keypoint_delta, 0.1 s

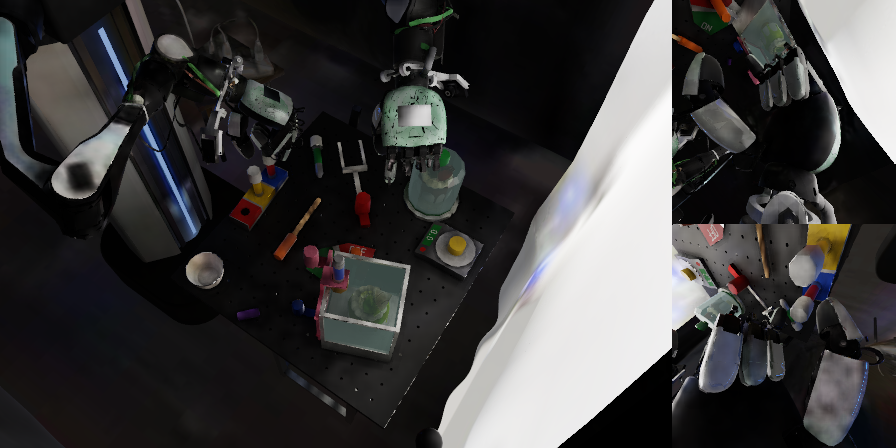R -129 802 611, 3 97 25, -100 0 9, 43, tips 42 107 69, 45 39 75, 24 75 5, 38 75 -8, 53 71 -22. L 83 709 520, -49 87 -6, 12 0 -99, 37, tips 21 -104 76, 22 -42 78, 16 -73 12, 32 -74 0, 49 -73 -10. Camera 902, 0 87 50, 100 0 0

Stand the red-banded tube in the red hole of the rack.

R499509501507499500494499500t500500500i500501500 L500500500501500494500500506t500501500i500500500
